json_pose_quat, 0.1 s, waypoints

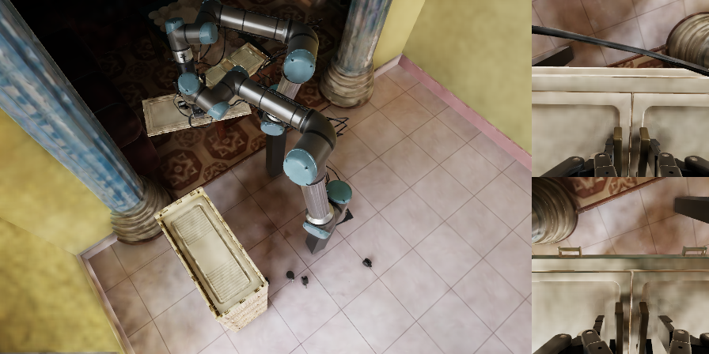R 414 -301 989, 6 42 -90, -99 14 -1, 60. L 420 -256 983, -6 -41 -91, 99 -13 0, 37. Camera 540 727 2162, -19 -41 -89, -91 42 0
{"right": {"position": [0.414, -0.301, 0.989], "rotation": [0.167, -0.641, 0.736, 0.141], "gripper": 0.060}, "left": {"position": [0.420, -0.256, 0.983], "rotation": [0.138, 0.735, 0.644, -0.160], "gripper": 0.037}}

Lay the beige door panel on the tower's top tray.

{"right": {"position": [0.410, -0.324, 1.039], "rotation": [0.164, -0.636, 0.741, 0.141], "gripper": 0.028}, "left": {"position": [0.420, -0.256, 0.984], "rotation": [0.140, 0.735, 0.643, -0.162], "gripper": 0.000}}
